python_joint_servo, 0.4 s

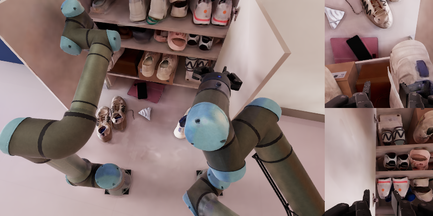R joints 132 -128 96 -108 -146 36, 245 -169 685, 87 -32 -37, 35 94 0, 35. L joints -275 -85 75 -100 -95 15, 612 320 448, 33 -12 -94, 36 93 1, 45. Camera -139 7 1063, 53 0 -85, 1 -100 0
right.servo_j([2.304, -2.242, 1.681, -1.879, -2.542, 0.624])
right.gripper.move(0.035)
left.servo_j([-4.807, -1.489, 1.302, -1.738, -1.666, 0.270])
left.gripper.move(0.045)

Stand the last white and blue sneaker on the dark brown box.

right.gripper.move(0.034)
left.servo_j([-4.998, -1.742, 1.646, -1.880, -1.594, 0.080])
